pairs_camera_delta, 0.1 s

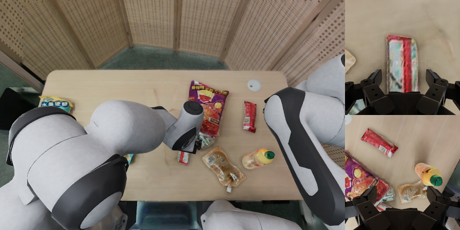R 348 27 650, 0 36 93, 36 87 -34, 85. L 59 161 902, -4 57 82, -98 -19 9, 75. Camera 924, 0 -36 -93

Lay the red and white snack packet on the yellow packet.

R: position x=+0 y=+0 z=+0 rotation rx=+0.0 ry=+0.0 rz=+0.0 grip=+1 | L: position x=+3 y=+0 z=+9 rotation rx=+1.5 ry=-0.8 rz=-0.7 grip=-13
